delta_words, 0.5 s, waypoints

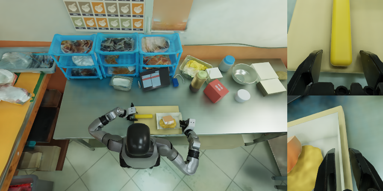R 300 1063 361, -20 52 83, 95 31 3, 19. L -26 1080 402, 76 65 3, 4 -1 -100, 50. Camera 1124, 2 88 47, 100 -2 0

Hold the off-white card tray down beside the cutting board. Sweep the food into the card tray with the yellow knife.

R right 4 up 22 near 21 tipaway 0 open 1 L left 10 up 23 close 1
